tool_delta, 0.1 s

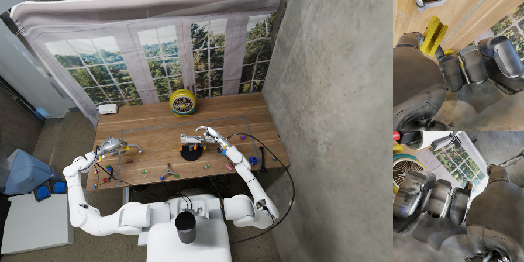R -10 1106 693, -97 26 3, 0 12 -99, 34, tips -39 -143 239, -36 -187 239, -11 -149 138, 8 -150 135, 27 -154 126. L -496 1221 659, 26 93 26, 16 -30 94, 22, tips -51 152 232, -51 183 232, -27 152 133, -6 155 129, 17 164 122. Camera 1406, -1 84 55, 100 1 0

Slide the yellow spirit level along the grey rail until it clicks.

R497514511503486501503t500499500i500500500r500500500 L467506493500489497478
